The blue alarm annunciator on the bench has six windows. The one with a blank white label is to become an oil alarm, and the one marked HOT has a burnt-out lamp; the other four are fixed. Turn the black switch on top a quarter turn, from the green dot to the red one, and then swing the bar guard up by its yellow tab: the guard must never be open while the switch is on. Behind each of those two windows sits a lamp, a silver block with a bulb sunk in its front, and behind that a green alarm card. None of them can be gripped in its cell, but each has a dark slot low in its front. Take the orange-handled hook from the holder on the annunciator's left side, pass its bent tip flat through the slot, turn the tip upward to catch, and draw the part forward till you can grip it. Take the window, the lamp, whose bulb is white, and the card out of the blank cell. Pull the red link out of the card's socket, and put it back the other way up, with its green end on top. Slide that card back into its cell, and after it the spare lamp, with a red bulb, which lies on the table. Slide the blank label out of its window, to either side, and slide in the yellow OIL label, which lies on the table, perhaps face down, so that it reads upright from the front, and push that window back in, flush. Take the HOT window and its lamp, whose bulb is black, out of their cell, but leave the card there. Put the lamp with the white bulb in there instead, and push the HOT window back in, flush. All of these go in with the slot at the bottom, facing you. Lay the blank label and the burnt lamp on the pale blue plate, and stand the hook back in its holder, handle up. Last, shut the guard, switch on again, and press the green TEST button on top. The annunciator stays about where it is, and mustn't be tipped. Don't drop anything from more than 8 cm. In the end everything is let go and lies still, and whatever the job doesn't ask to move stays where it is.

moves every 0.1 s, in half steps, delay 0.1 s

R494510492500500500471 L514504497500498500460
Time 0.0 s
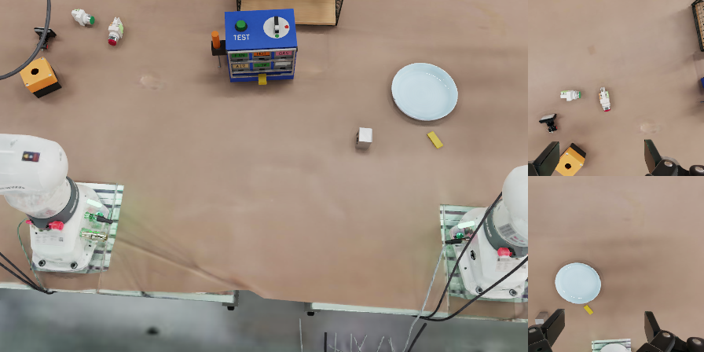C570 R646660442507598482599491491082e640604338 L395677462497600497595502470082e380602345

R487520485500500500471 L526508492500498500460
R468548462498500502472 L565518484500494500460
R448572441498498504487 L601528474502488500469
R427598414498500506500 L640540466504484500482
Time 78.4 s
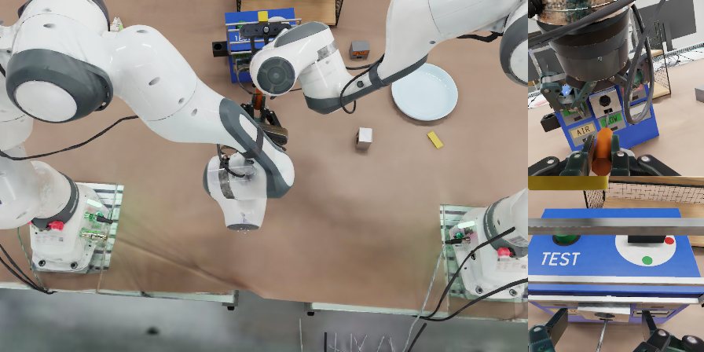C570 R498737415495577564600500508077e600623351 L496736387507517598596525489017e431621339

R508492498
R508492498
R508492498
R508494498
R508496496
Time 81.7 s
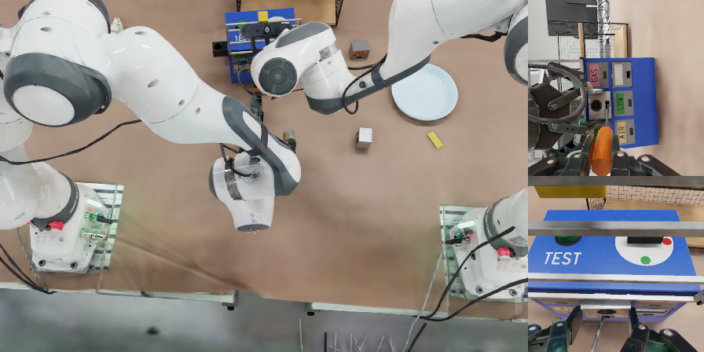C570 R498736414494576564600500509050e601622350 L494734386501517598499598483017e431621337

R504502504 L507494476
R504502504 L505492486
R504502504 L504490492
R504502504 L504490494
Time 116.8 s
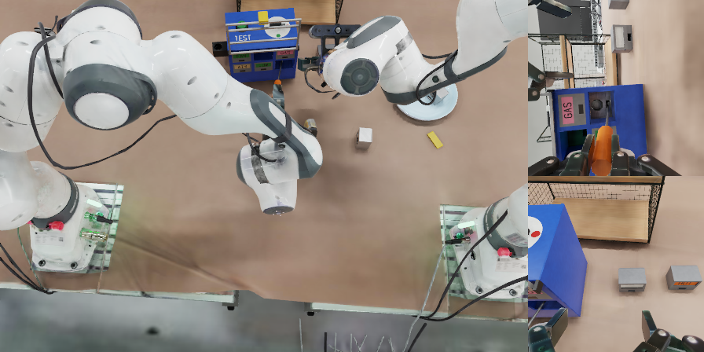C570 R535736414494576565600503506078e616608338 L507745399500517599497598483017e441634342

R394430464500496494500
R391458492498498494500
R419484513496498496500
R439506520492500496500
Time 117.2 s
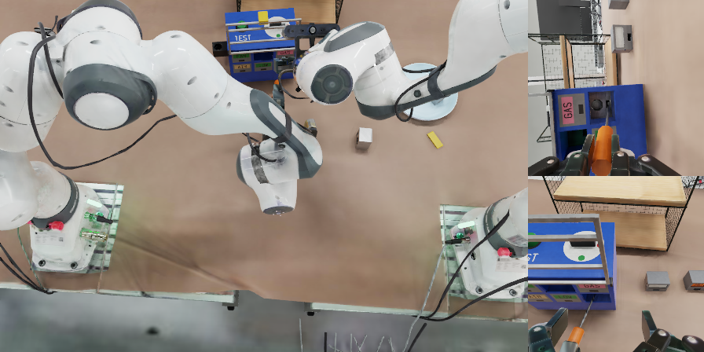C570 R519723407494574567600501507078e615606331 L507745399500517599497598483017e441634342

R465520516490500497500
R481520511490500497500
R488512505492498496500
R494506502492498496500
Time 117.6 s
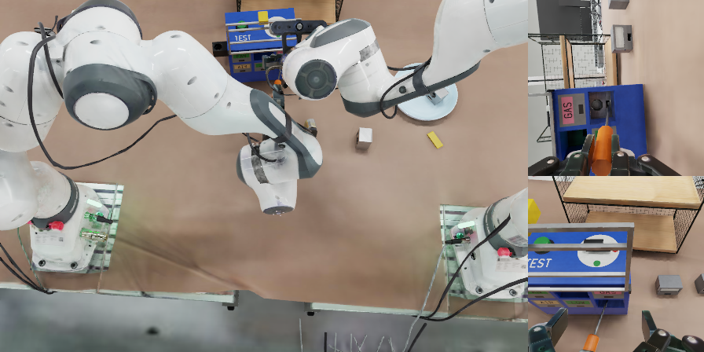C570 R514724408494574567600501507078e612608335 L507745399500517599497598483017e441634342

R496502502494498496500
R496502502494498496500
R496502502494498496500
R496502502
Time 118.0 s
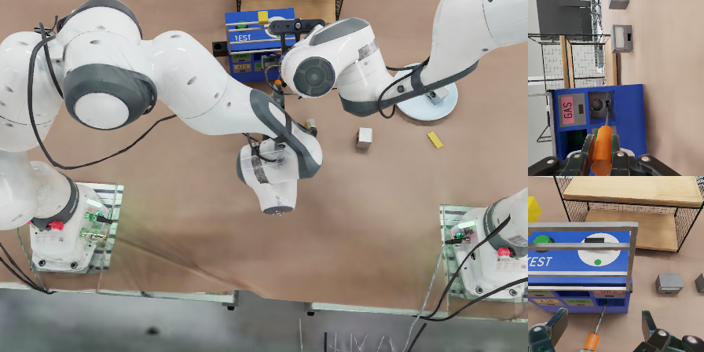C570 R514724408495575566600500507078e611608336 L507745399500517599497598483017e441634342

R498504502
R498504502
R500504500
hold
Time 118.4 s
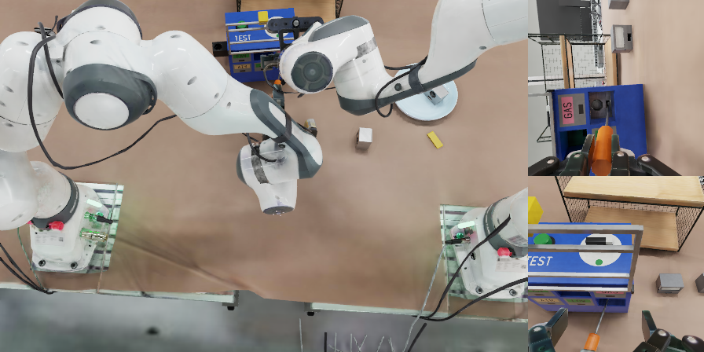C570 R514725409495576564600499508078e611609336 L507745399500517599497598483017e441634342

hold
hold
hold
hold
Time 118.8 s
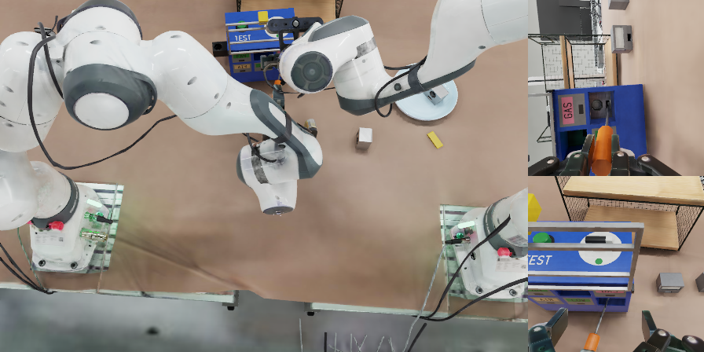C570 R514725409495577564600499508078e611609337 L507745399500517599497598483017e441634342

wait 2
L498498502
L498500504
L498500508
L499500510
L499500512
L499500516
L497500520
L497502522
L497502522
L499504522
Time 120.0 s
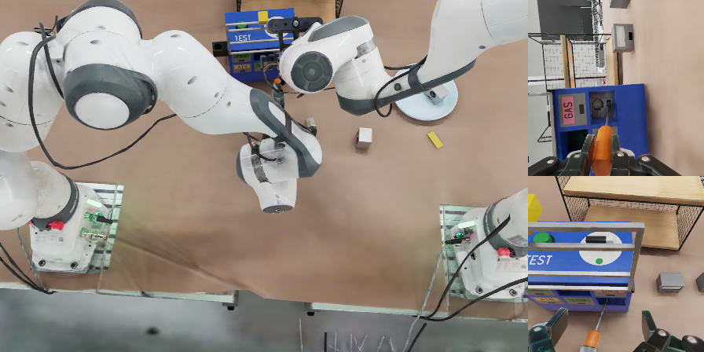C570 R513725409495577564600500508078e611609337 L507745400500517599497599483017e441634342

L499504518
L501504514
L501504512
L503504510
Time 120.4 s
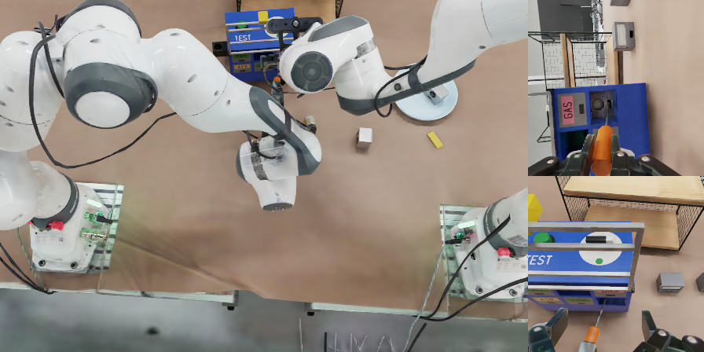C570 R513725409495577564600500508078e611609337 L507745401500516599497599484017e441634343

L503504510
L501504510
L500502508
L500502504
hold
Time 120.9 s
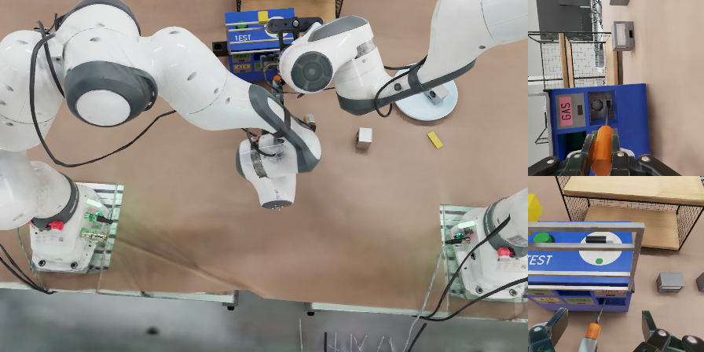C570 R513725409495577564600500508078e611609337 L507746403500517599497599483017e440634343

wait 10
L502500498500498492490
L500500498499496482490
L500504498497494456490
L498508498496492432490
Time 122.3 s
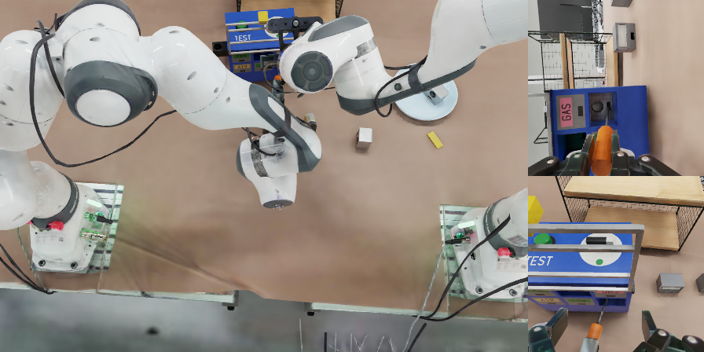C570 R513725409495577564600500508078e611609336 L507746403501517598502598483017e440634343

L498512498495490406490
L494514500494488390490
L488516501493488382490
R502502500 L488516501493488378490
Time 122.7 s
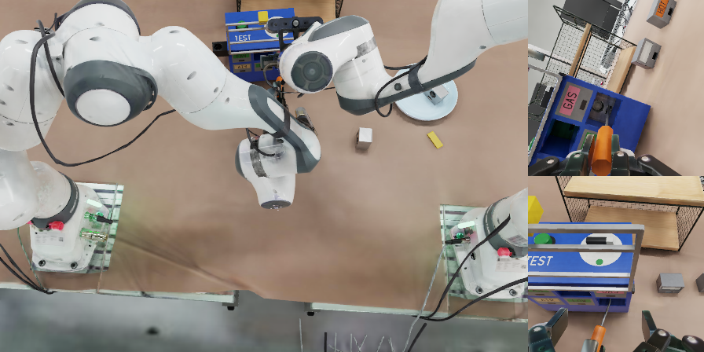C570 R513725409495577564600500508078e611609336 L509747402503518598546587482017e440634344

R502514502 L490514499493488384490
R500528506 L492514496492490392490
R499554512 L491510490493492414490
R497580520 L491508482496494434490
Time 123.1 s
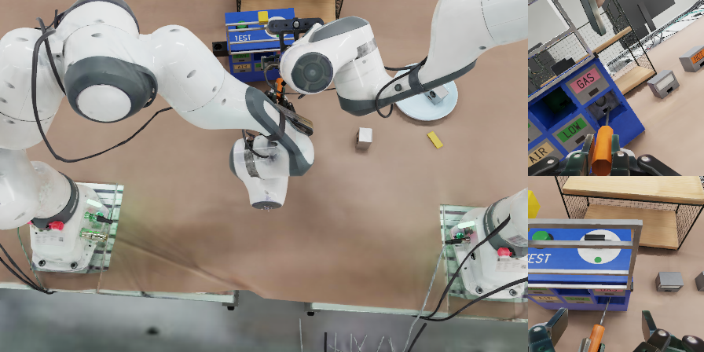C570 R514726408496577564600499508078e611609337 L508749402508518598587547484017e440634345

R490602527 L492504470498496460490
R484618527 L494502460501498478490
R476610529 L495500450501500488490
R468594534500500506500 L495500444502498492490
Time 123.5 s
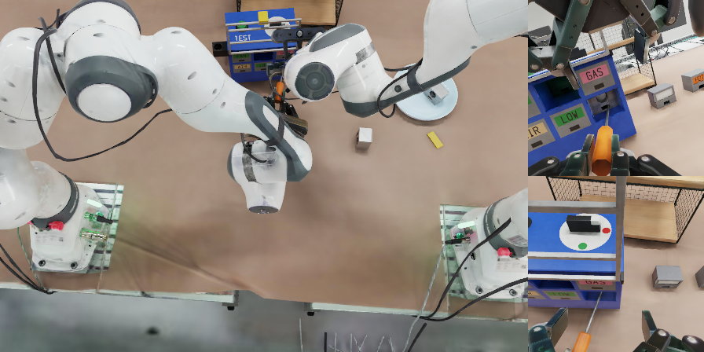C570 R518737410497577564600497508078e609612342 L509750399510518598595529485017e440635345

R462570536502500506500 L495500442502498494490
R462552536504500508500 L493500444
R464538530504500506500 L491500454
R467528524504500506500 L490500465
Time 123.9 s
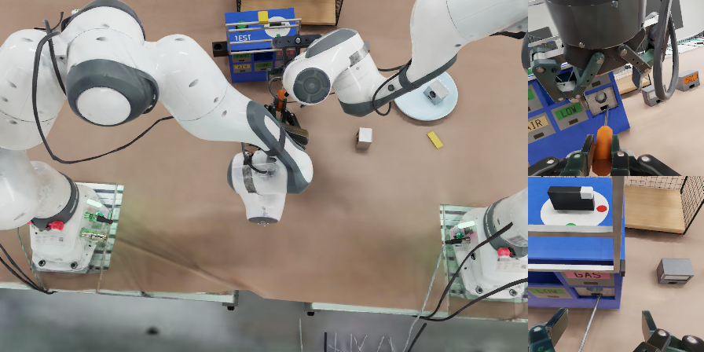C570 R517745413497578563600498508078e606617347 L510750393511518598595528484018e441635344

R469522520504500506500 L489498475
R471520518504500506500 L489498483
R473518516504500506500 L489498485
R473520514504500506500 L489498485
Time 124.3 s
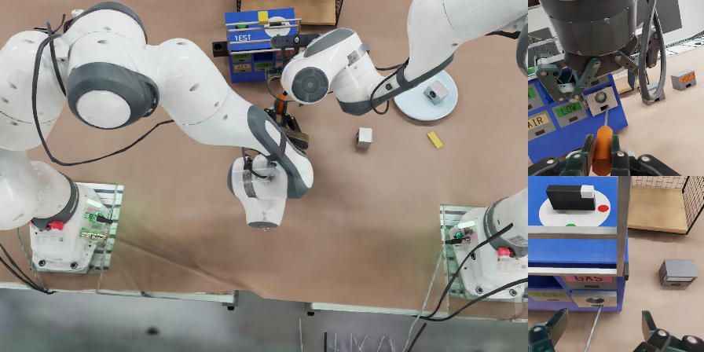C570 R516746414497577563600498507078e605619348 L510750391512517598595528484018e442635343

R473520514504498506500 L489498485
R475520513 L489498485
R477520511 L487498487
R482516509 L488500493
R488508505 L486500501
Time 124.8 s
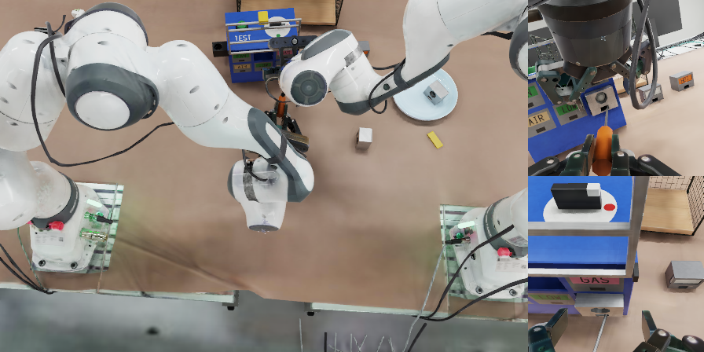C570 R514748416495576565600500508078e604620350 L510750389511518598595526484018e442635342

R496500502 L486502505
R500494500 L488502509
R504492500 L492500508
R506492498 L496500506
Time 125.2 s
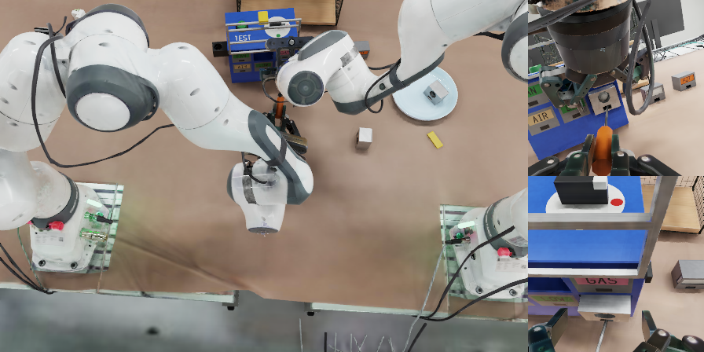C570 R512749416494576564600501508078e603622351 L509750388511517598596526485017e442635342

R506494498 L496500506
R506494498 L498500506
R506494498 L498500504
R506494498
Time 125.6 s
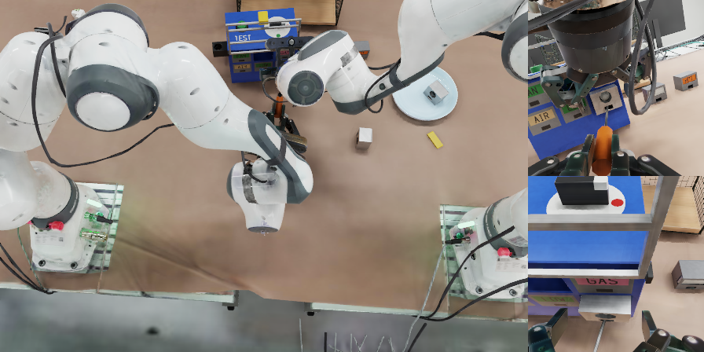C570 R512749416494576564600501508078e603622351 L508750389510517598596526486017e442635342

R506494498
R506494498
R506494498
R506496498500500498460
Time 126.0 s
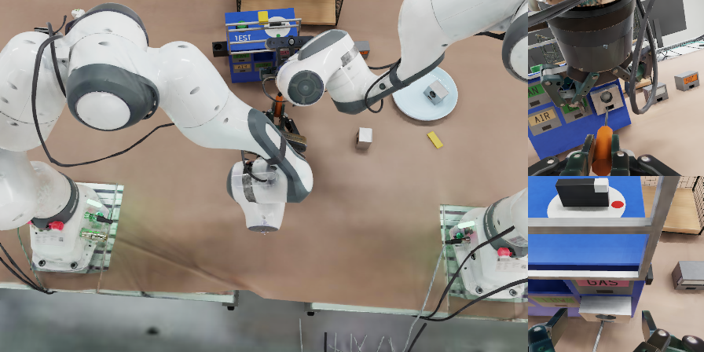C570 R512749417494576565600501508078e603622351 L508750389510517598596526486017e442635342

R508498496500500498460
R508500496498500498460
R506502496498502498474
R506502498498502498485
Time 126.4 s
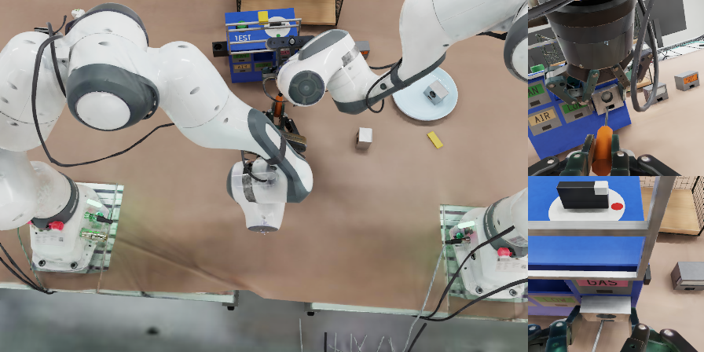C570 R513748416494576565600501508050e603621350 L508750389510517598596526486017e442635342

R504502500498502498485
R506502500498502498485
R504502500
R504502500
R504502500
R504502500
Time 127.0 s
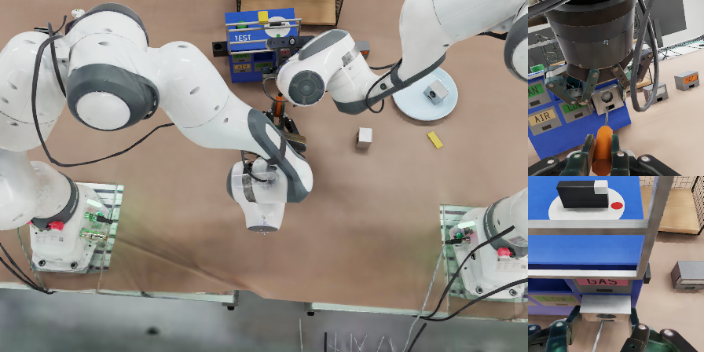C570 R513748416494576564600501508050e603621350 L508750389510517598596526486017e442635342

R504502502
R504502504
R504502504 L500496502500502508490
R504502504 L498496502501502516490
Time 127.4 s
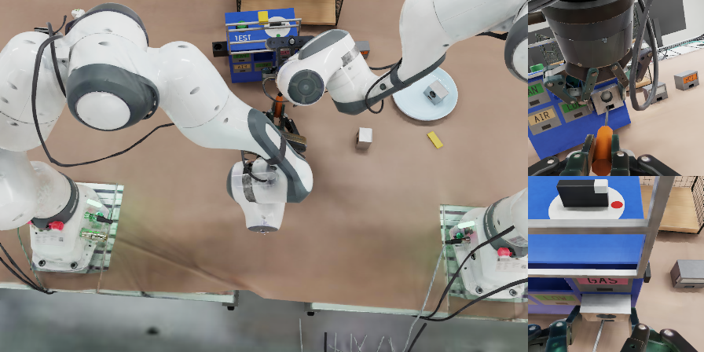C570 R513748416495577564600501508050e603621350 L508750389510517598596526486017e442635342

R504502504 L496492502502506542490
R504502504 L494490504502508566490
R504502504 L492486504503510592490
R504502504 L492484504504510608490
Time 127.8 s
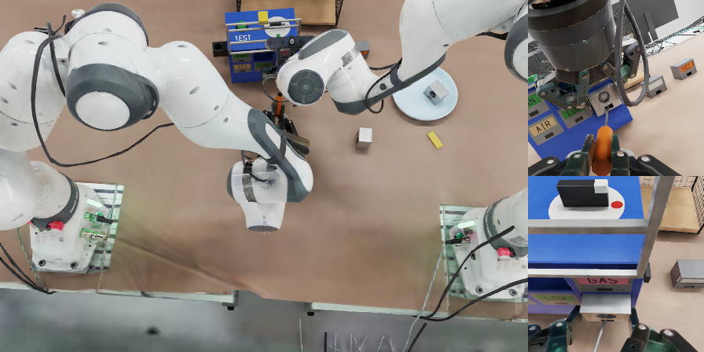C570 R513748416495577564600501508050e603621350 L508750389509517598588545484017e442635342

R504502504 L492482504505510618490
R504502504 L494480504505510622490
R504502504 L496482504507510618490
R504502504 L498482504507508612490
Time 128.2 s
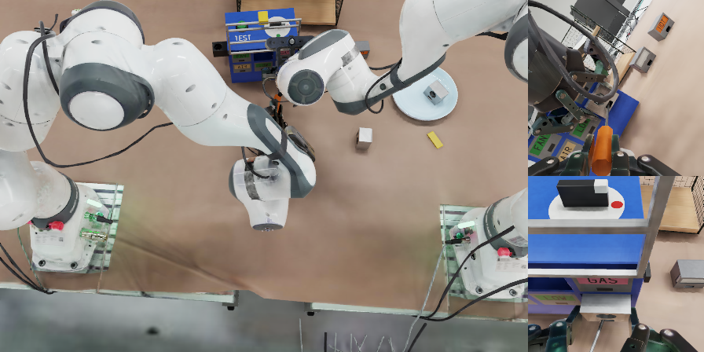C570 R513748416495577564600501508050e603621350 L507748389505519598547586481017e441633341

R504502504 L498486504505506590490
R504502504 L496490504506502570490
R504502504 L496492500505500544490
R504502504 L496494498504498526490
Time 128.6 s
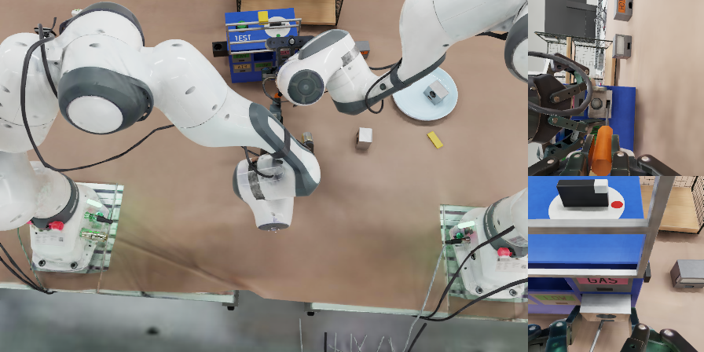C570 R513748416495577564600501508050e603621350 L507746389503518598506598481017e441633340

R504502504 L497496490503496516490
R504502504 L501496482503496510490
R504502504 L503496476502494508490
R504502504 L506496470502496508490
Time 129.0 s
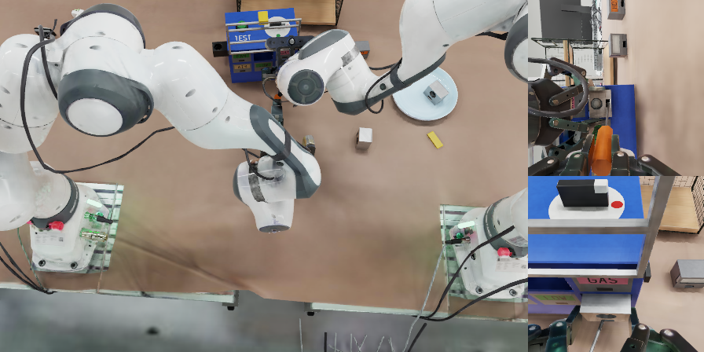C570 R513748416495577564600501508050e603621350 L507746388503518598500598482017e441633339

R504502504 L506498472502496508490
R504502504 L509496477502496508490
R504502504 L505496488504494508490
R504502504 L504494498504494506490
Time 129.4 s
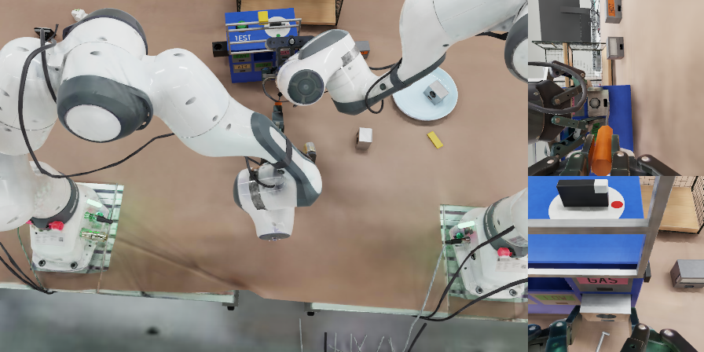C570 R513748416495577564600501508050e603621350 L507746384503519598500598481017e442633337

R504502504 L504496502504494506490
R504502504 L504496504504494506490
R504502504 L504496504504494506490
R504502504 L502498504504494506490
R504502504 L504500502502496506490
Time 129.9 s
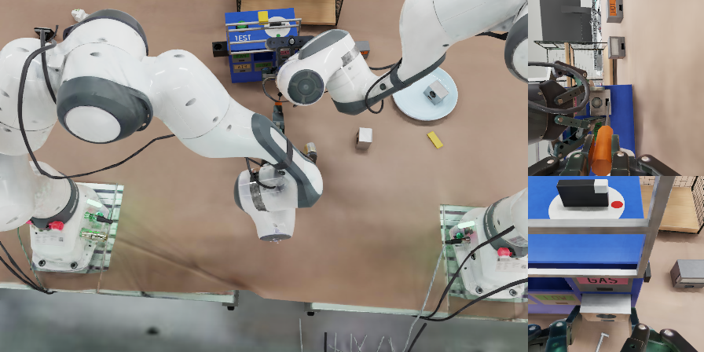C570 R513748416495577564600500508050e603621350 L507745384502518598499598482017e442633336

R504502504 L504506498
R504502504 L502508498
R504502504 L502506498
R504502504
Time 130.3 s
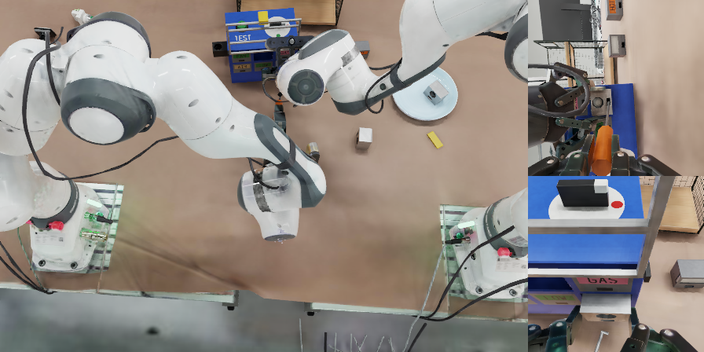C570 R513748416495577564600500508050e603621350 L508745384500517599497599483017e443634336

R504502504
R504502504
R504502504 L500496500
R504502504 L498496500
R504502504 L498496500
R504502504 L498496500
R504502504 L498496500
R504502504 L498496502
R504502504 L498496502
R504502504 L498496502
R504502504 L498496502
R504502504 L498496502
R504502504 L498496502
R504502504 L498496502
R504502504 L498496496
R504502502 L498496492
R506502498 L495498486
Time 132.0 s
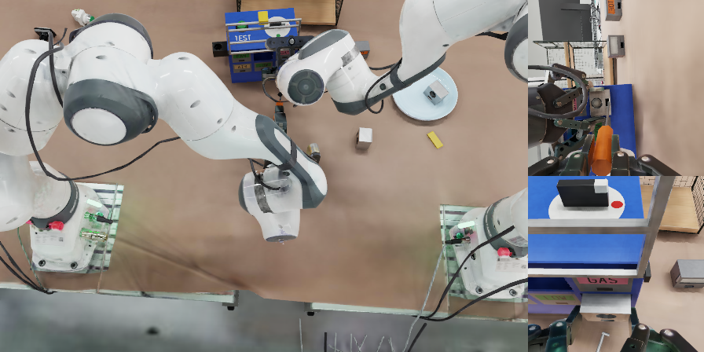C570 R513748416495577564600500508050e603621350 L508745383500517599497599483017e443635336

R506502492 L495498482
R505502488 L495498480
R507502482 L495498478
R507502476 L495498476
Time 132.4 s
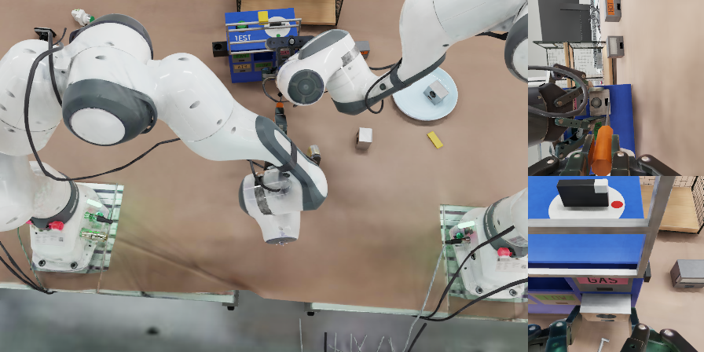C570 R513748416495577564600500508050e603621350 L508745382500518598497598482017e443635336

R506500474 L495498476
R508500469 L495498478
R508500469 L493498480
R506500470 L493498484
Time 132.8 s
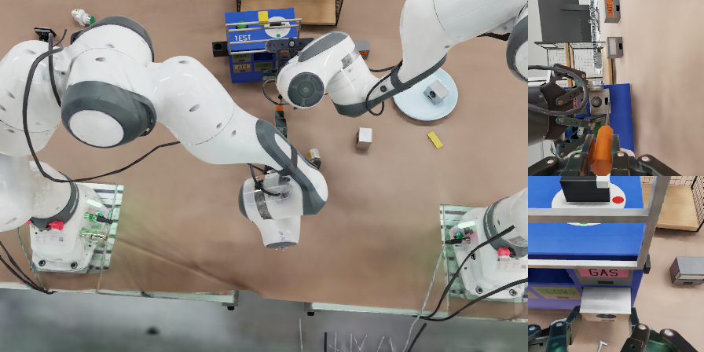C570 R513748413495577564600500508050e603621350 L508745379500518598497598482017e443635335

R506500472 L493498488
R505498476 L494500492
R495490482504502504490 L494500494
R485482489504500506490 L496500494
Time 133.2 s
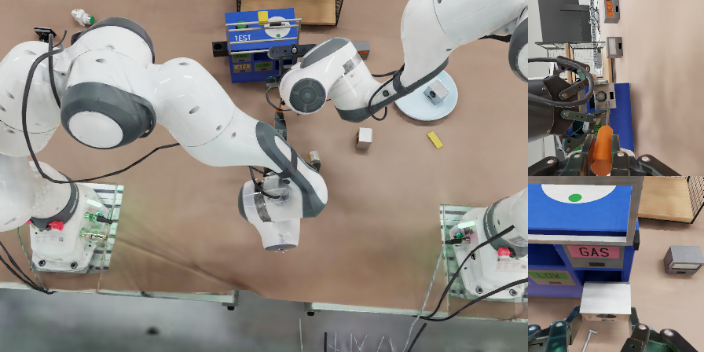C570 R516751410497578562600497508051e603620349 L508745378500518598497598482017e444635335

R482478493506500508490 L498498496
R480478495506500508490
R480478495506500508490
R480478495506500508490
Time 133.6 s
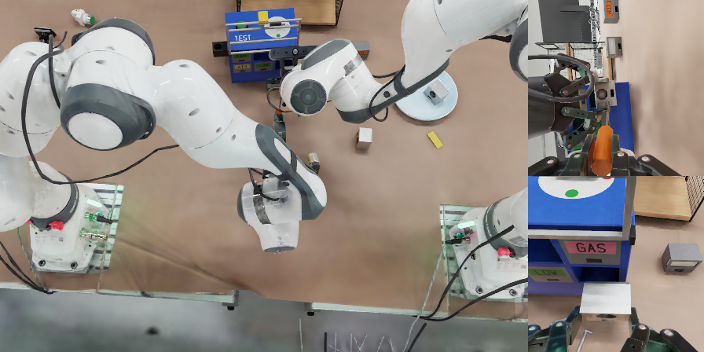C570 R516751410497578562600497508051e603620349 L508745377500517599496598483017e444635334

R482480497506500506490
R486486499504498504490
R492492500
R498500502
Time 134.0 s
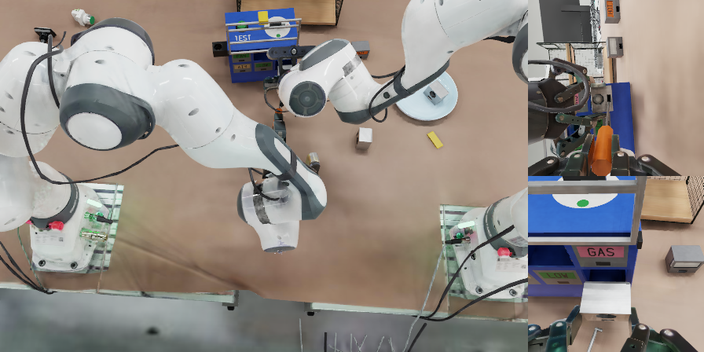C570 R514748409495577564600500507051e603619348 L508745377500517599497598483017e444634334

R500504504
R502504504
R500504504
R500504504
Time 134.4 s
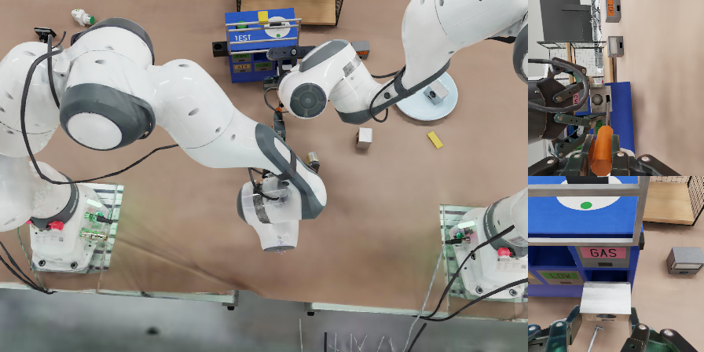C570 R514748409495576564600500508051e603619347 L507745378500517599497599483017e444634334

R500504502
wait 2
R498502500
R498502498 L492500496
R498502496 L482500493
R491496486 L453494485500498500490
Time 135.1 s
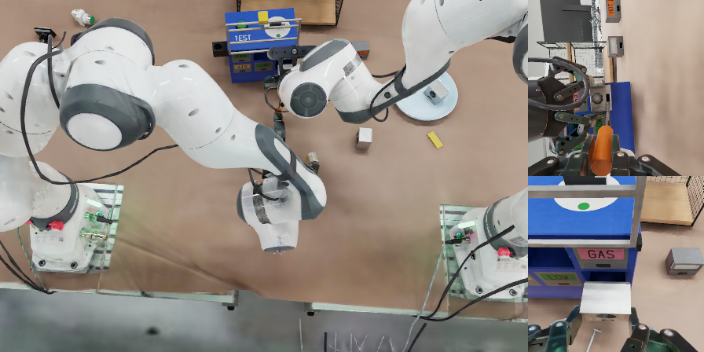C570 R514748409495576564600500508051e603619347 L507745377500517599497599483017e443634334

R485490477 L428488476
R460470468 L396474474500498500490
R440450465 L374462473500496498490
R425434484 L357446480502494498490
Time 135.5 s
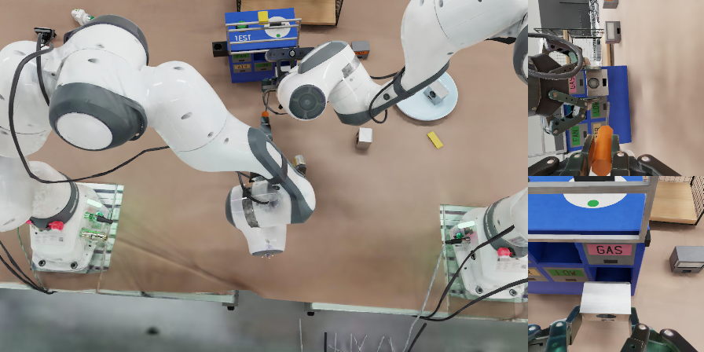C570 R511747407494576564600501509051e603619347 L497745375497518598498598482017e441630333

R418426505 L347436487502494496490
R437442520 L349434493500494496490
R457462527 L354436497500492496490
R477488519 L384448499498494496490
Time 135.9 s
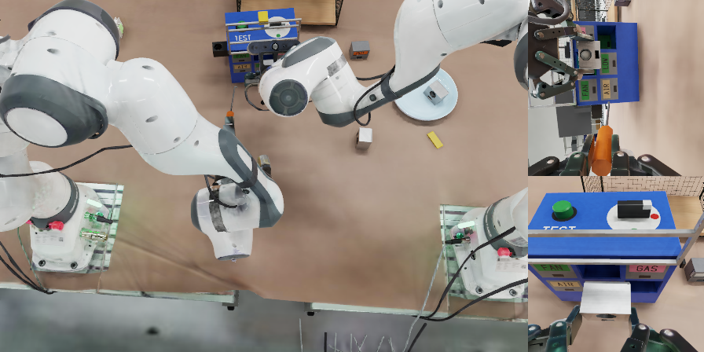C570 R501737406493575566600502509051e601618345 L474738372492516598500599484017e432620330

R489502511496502494490 L414460499
R492510504494502494490 L454476499
R492512502494502496490 L482486497
R492512502494502496490 L500496494
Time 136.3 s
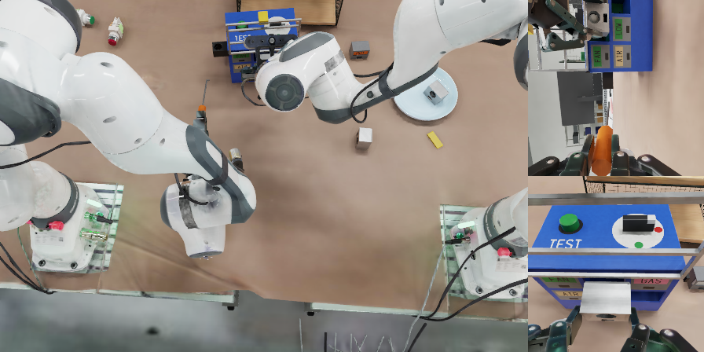C570 R500735408493574566600502509051e601618345 L460732373490515598501599485017e423612327

R492512502494502496490 L508502494
R492510502494502496490 L510504493
R492508502 L510504493
R492504500 L510502495
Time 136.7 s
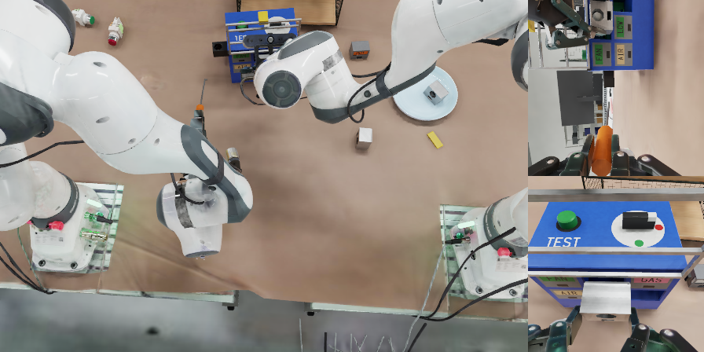C570 R500736408495576565600500508051e601619345 L459732372490516598502599484017e422611327

R494502498 L508500498
R498500496 L508498500
R502498496 L508498500
R502496498 L506498500
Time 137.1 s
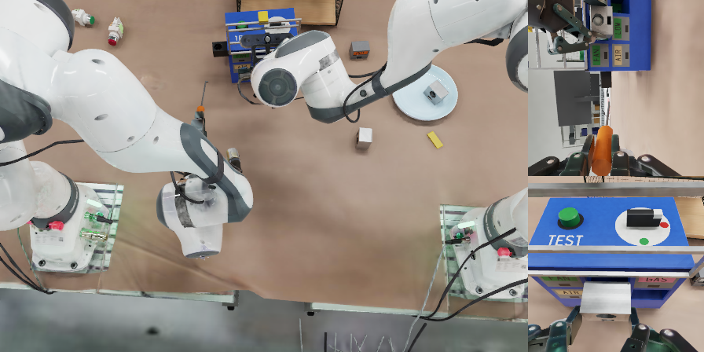C570 R499737408495577564600500508051e600620346 L459732372490517598502598483017e421611327

R504496500 L506498500
R504496500 L506498500
R504496500 L504500500
R504496500 L504500500
R504496500 L504500500
R504496500 L504500500
R504496500
R504496500
R504496500
R504496500
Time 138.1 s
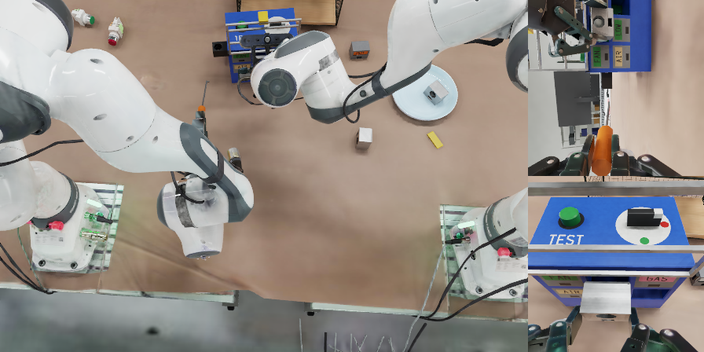C570 R499737408495577564600500508051e600620346 L460732372491518598502598483017e421611327

R504496500
R504496500
R504498500
R504498500
R504500498
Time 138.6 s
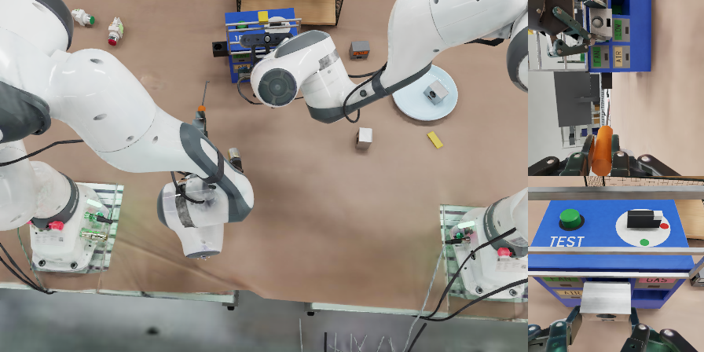C570 R499736408495577564600500508051e600620346 L460732372491518598502598483017e421611327

R504502498
R504502498
R504502500
R502500504
R500498508
R499496514
R499496516
